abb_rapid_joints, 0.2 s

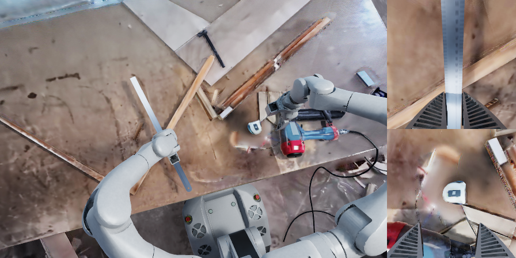R joints 79 -54 -148 -108 40 -32 53, 469 -291 145, -1 5 -100, 100 -1 -1, 92. L joints -75 38 152 -111 15 -7 -40, 534 224 108, 30 6 -95, -18 98 0, 25. Camera 219 175 1300, 26 -8 -96, -29 -96 0
T_ROB_R: MoveAbsJ [78.9,-53.7,-147.7,-108.4,40.2,-32.3,53.0], vmax, fine, tool0;
T_ROB_R: g_MoveTo 92.0;
T_ROB_L: MoveAbsJ [-75.0,38.4,152.3,-111.4,15.4,-6.9,-40.4], vmax, fine, tool0;
T_ROB_L: g_MoveTo 25.4;

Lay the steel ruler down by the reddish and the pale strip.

T_ROB_R: MoveAbsJ [73.6,-51.7,-142.2,-109.1,41.1,-36.1,50.4], vmax, fine, tool0;
T_ROB_R: g_MoveTo 92.7;
T_ROB_L: MoveAbsJ [-75.5,40.2,154.6,-106.0,19.4,-13.2,-36.2], vmax, fine, tool0;
T_ROB_L: g_MoveTo 19.3;
